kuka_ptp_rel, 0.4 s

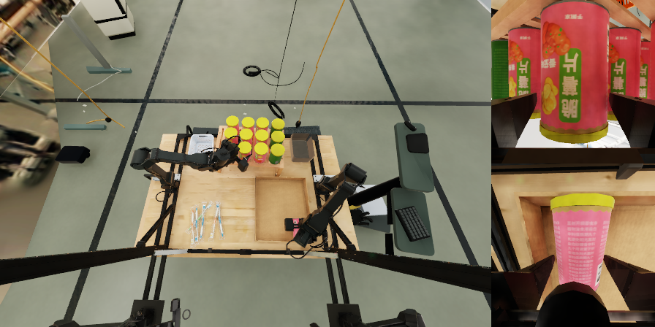R joints 53 97 60 -52 0 -36, -227 -288 45, 0 1 -100, 1 100 1, 79. L joints 4 90 63 3 -34 -15, 125 13 253, 61 -72 -34, 76 65 -1, 78. Camera -287 -8 1014, 40 2 -91, 1 -100 -1

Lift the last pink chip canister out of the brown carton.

R: PTP_REL {A1 -0.31, A2 0.21, A3 -0.11, A4 0.23, A5 -0.28, A6 -0.18}
R: GRIP(55.7)
L: PTP_REL {A1 -0.94, A2 -1.51, A3 -0.77, A4 -1.09, A5 -0.89, A6 -0.44}
L: GRIP(79.8)
